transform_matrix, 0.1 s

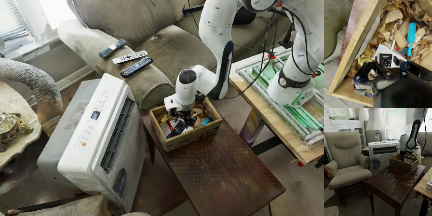R 456 -127 50, 0 -1 -100, -54 84 -1, 62. Camera 806 404 1023, -25 -55 -80, -91 42 0
matrix: -0.841 -0.541 0.000 0.456 -0.541 0.841 -0.006 -0.127 0.003 -0.005 -1.000 0.050; gripper: 0.062

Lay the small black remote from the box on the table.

matrix: -0.840 -0.543 -0.002 0.454 -0.543 0.840 -0.005 -0.125 0.004 -0.003 -1.000 0.053
